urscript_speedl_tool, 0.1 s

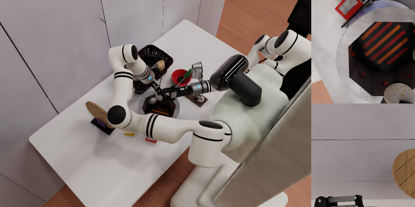R 20 978 645, -98 1 -22, 1 100 0, 40. L 20 935 644, 37 91 19, -46 0 89, 52. Camera 1202, 0 85 53, 100 0 0

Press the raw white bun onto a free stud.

speedl(in_tool([0.000, 0.000, 0.000, 0.00, 0.00, 0.00]), a=5) # right
rq_move(255) # right
speedl(in_tool([0.065, 0.004, 0.022, 0.00, 0.00, 0.00]), a=5) # left
rq_move(35) # left
